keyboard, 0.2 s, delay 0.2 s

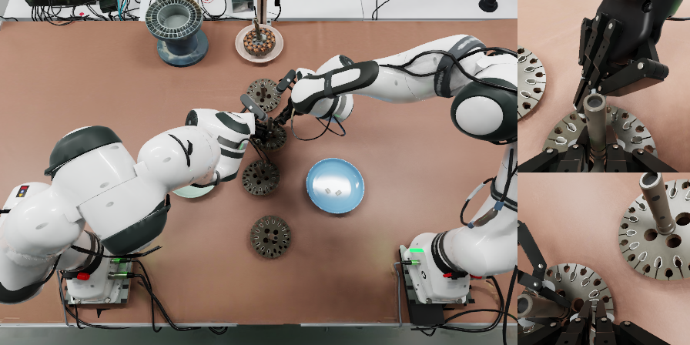R 69 991 560, -51 86 -1, 47 29 84, 8. L 40 988 521, 63 71 31, 57 -16 -80, 18. Camera 1043, 0 94 34, 100 0 0

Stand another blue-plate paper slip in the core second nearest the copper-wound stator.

R> d1 x8 L> x18
